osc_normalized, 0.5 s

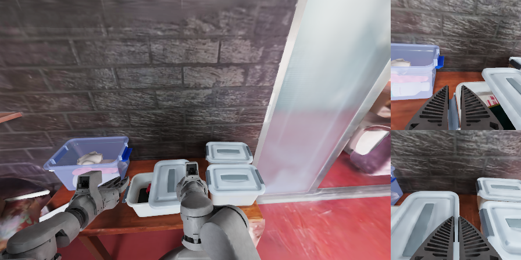R 337 38 177, 82 7 -57, 9 -100 1, 9. L 320 311 185, 89 -6 -46, -3 -100 8, 28. Base. Camera -114 24 703, 84 -1 -54, -1 -100 1

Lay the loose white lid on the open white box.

[-0.015, 0.195, -0.007, 0.011, 0.002, -0.001, 1.00, -0.021, 0.080, -0.015, -0.068, -0.065, 0.143, 0.53, 0.000, 0.000, 0.000]
